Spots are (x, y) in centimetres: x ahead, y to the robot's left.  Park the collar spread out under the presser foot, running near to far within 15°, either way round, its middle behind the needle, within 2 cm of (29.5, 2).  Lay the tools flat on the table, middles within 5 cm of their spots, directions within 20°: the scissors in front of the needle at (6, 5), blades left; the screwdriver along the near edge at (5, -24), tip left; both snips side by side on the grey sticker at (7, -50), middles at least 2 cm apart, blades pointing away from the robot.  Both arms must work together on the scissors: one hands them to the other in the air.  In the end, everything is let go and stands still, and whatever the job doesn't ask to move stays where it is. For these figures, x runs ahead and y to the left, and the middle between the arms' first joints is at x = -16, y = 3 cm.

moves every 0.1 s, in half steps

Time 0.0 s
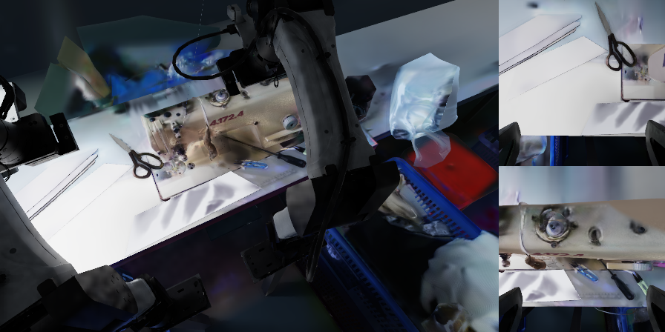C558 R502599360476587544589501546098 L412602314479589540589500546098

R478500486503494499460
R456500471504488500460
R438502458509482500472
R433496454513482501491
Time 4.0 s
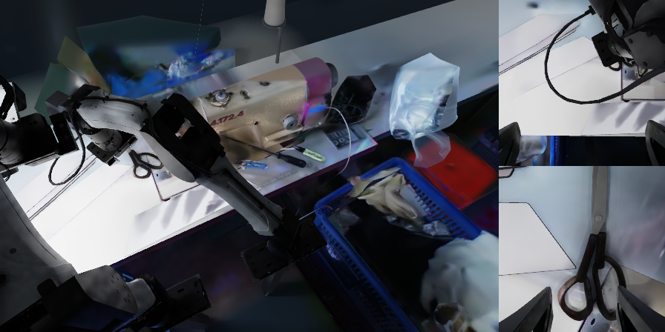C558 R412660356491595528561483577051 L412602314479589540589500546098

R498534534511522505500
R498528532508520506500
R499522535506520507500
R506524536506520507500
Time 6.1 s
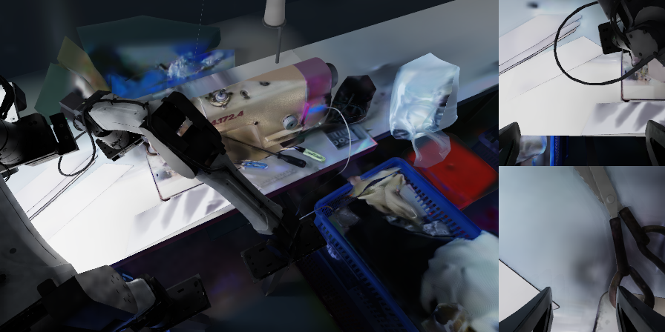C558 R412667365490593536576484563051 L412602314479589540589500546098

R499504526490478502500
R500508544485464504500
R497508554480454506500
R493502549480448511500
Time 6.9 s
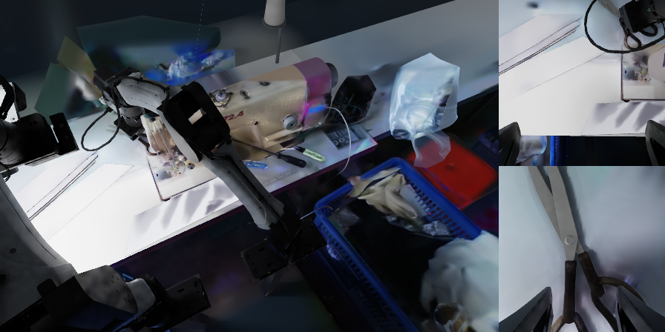C558 R416669382478595522557495582051 L412602314479589540589500546098

R491496491490468508500
R491494496491470509500
R494494504491474509500
R495492506493476510500
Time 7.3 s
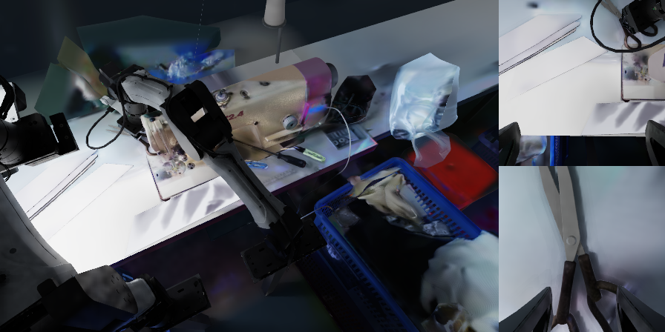C558 R416669383473595517549498587051 L412602314479589540589500546098

R491490505493476510500
R491492500493476510500
R487492494494480508500
R490492489493484506500
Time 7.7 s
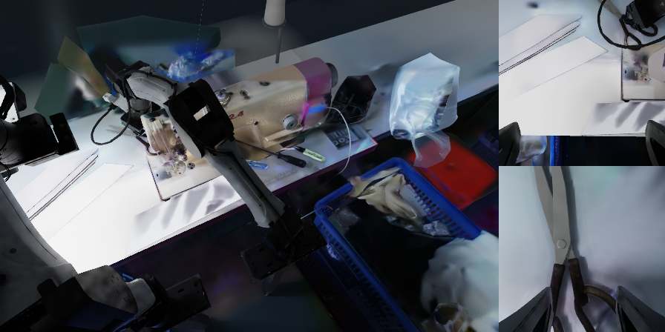C558 R416669385471594515544499590051 L412602314479589540589500546098

R487492485493488506500
R489490486493490506500
R490492484493490506500
R491492485493492506500
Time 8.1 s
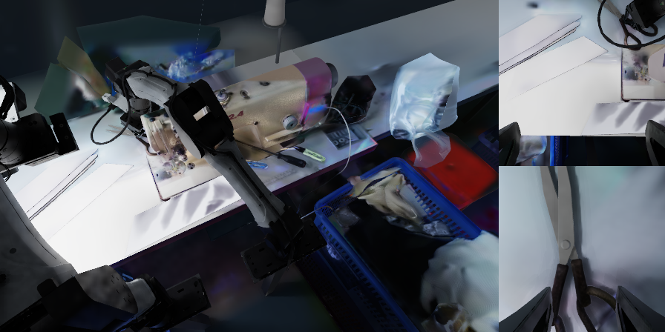C558 R416669385469594513541501591051 L412602314479589540589500546098

R492494490496494505500
R494494493497496503500
R495496496
hold
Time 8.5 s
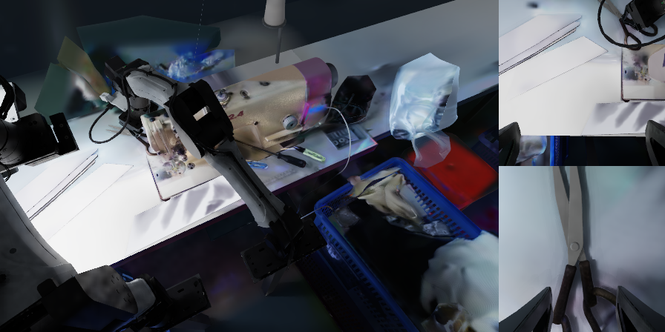C558 R415668384467594511539503592051 L412602314479589540589500546098

hold
R503504499
R503504499
R503504499
R503504499
R503504499
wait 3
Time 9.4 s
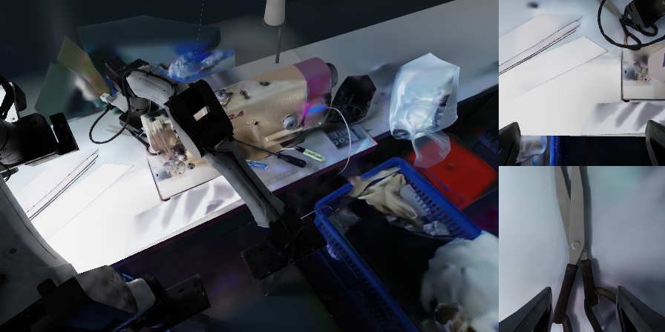C558 R415668383468594510539504592051 L412602314479589540589500546098

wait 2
R498496504
R498496504
R498496504
R498496504
R493510501
R488522501
R484530501
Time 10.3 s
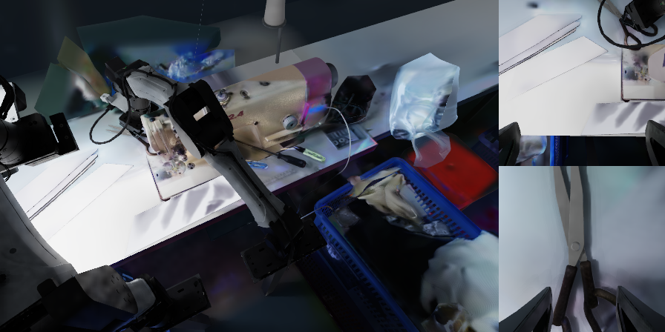C558 R415669384467594510539503592051 L412602314479589540589500546098

R487538500502502501500
R489538499
R490528498
R487522500
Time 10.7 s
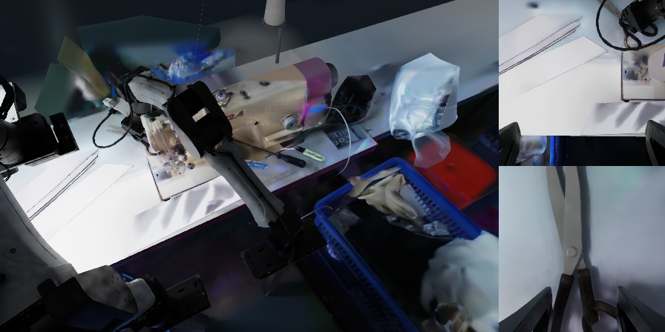C558 R414673384467594511539503592051 L412602314479589540589500546098

R487522499
R490528498
R492528494
R494524495
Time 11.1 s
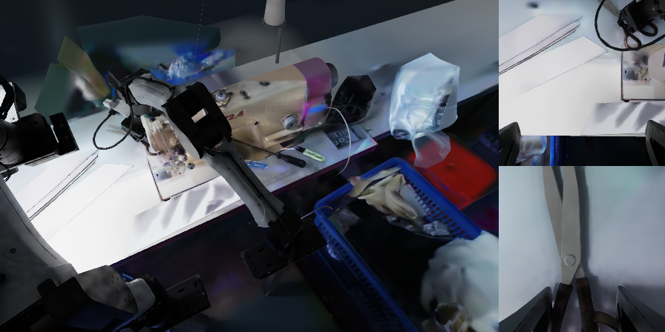C558 R413675385466593511539503592051 L412602314479589540589500546098

R494518493
R496514494
R496516494
R496516494
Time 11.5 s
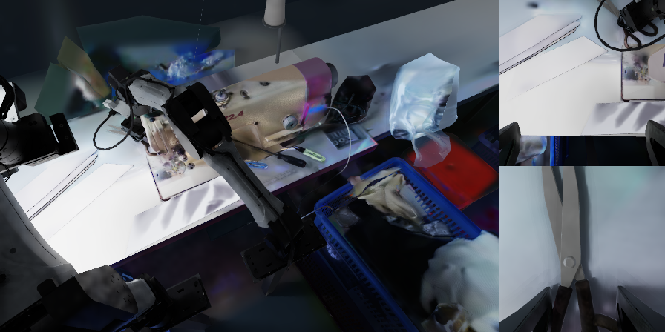C558 R413675385466593512539503592051 L412602314479589540589500546098

R497514492
R499514493
R501514494
R502514495
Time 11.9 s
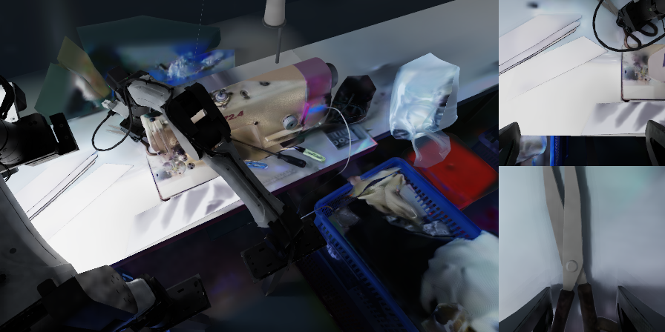C558 R412675385466593513540502592051 L412602314479589540589500546098

R502514495
R503514493
R503514493496500498460
R504512495496498498460
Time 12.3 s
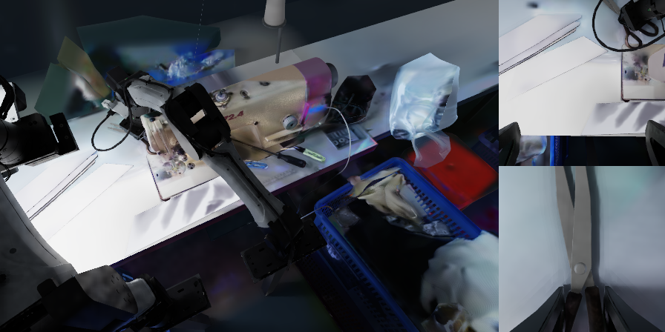C558 R412675385465593513540502591028 L412602314479589540589500546098

R506512492495498496469
R508512493495498496478
R508512493495498496478
R508512493495498496478
R509486495497500497490
R512460497498500499490
R515446496
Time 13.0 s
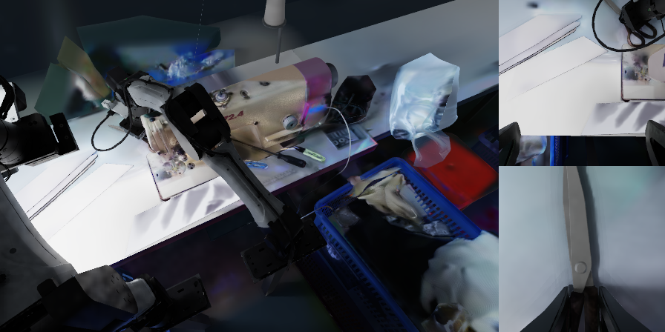C558 R412675385465593513540502591024 L412602314479589540589500546098

R515430496
R514432498
R510434502
R504434506505500504490
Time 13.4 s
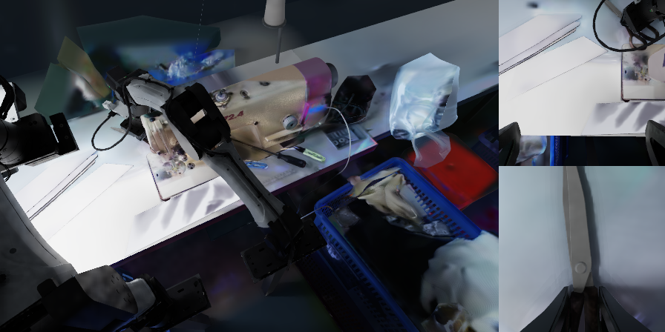C558 R414675383469594510540503591024 L412602314479589540589500546098

R500436509506500507490
R499436511506500507490
R497438512507500508490
R492442512509498509490
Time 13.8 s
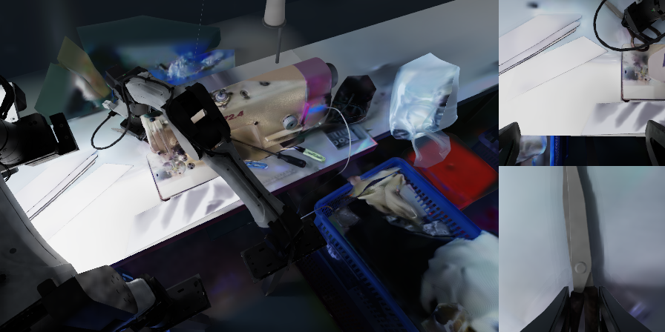C558 R415674382471595509541504591024 L412602314479589540589500546098

R488448512510498511490
R488452512510498511490
R488464512509498509490
R491486509506498505490
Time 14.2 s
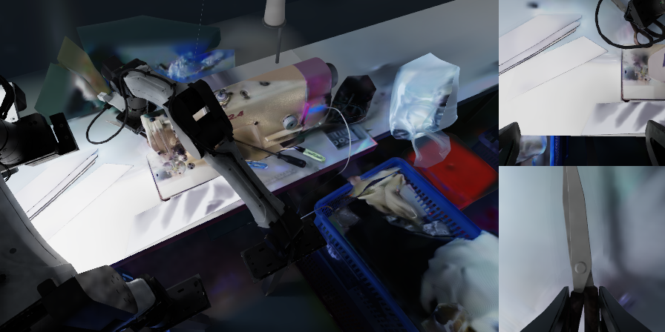C558 R414666383467593512540502592024 L412602314479589540589500546098

R495506506
R498512505
R499514502
R500514500
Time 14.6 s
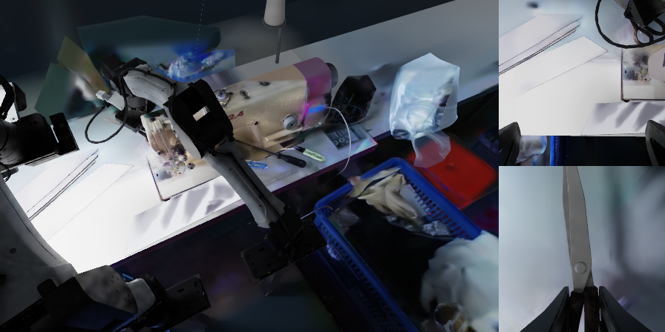C558 R413665384465593513539502592024 L412602314479589540589500546098

R502514501
R503516499
R503516497
R503514497
R503514497
R503514497
R503514497
R503514497
R503512499
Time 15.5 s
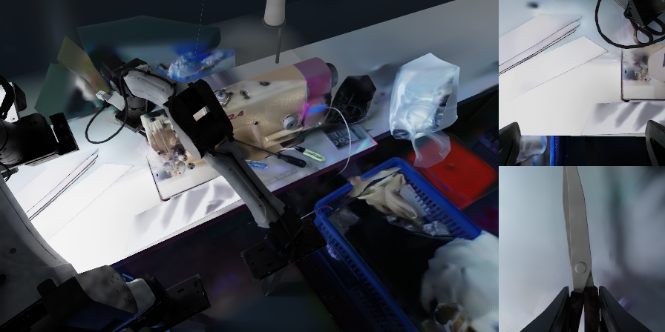C558 R413666384465593513539502592024 L412602314479589540589500546098

R503510499
R502508501
R502506501
hold
